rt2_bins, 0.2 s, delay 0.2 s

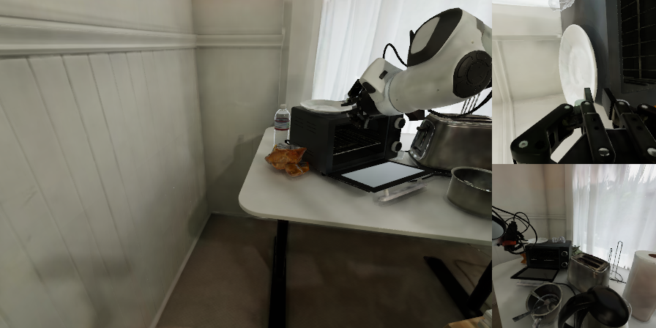R 559 250 243, 93 3 -37, -37 -2 -93, 19. Camera -93 667 416, 88 -15 -45, -17 -98 -1

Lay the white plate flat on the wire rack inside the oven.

0 138 129 124 128 128 128 200
